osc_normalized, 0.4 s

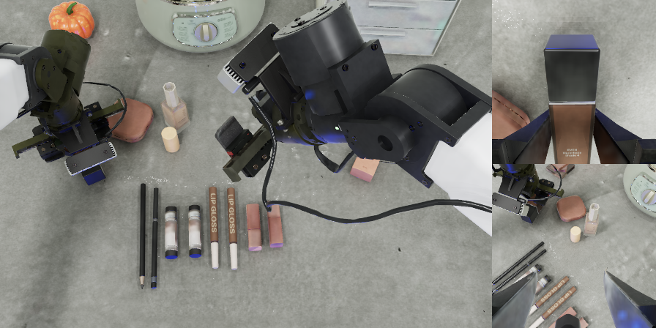R 327 -7 248, 44 54 -72, 77 -64 0, 56. L 423 253 33, 16 10 -98, -46 89 1, 31. Camera 21 -10 703, 48 0 -88, -1 -100 0

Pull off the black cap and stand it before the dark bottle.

[0.000, 0.000, 0.000, 0.000, 0.000, 0.000, -0.28, 0.004, 0.000, 0.012, -0.001, -0.005, 0.000, 1.00]
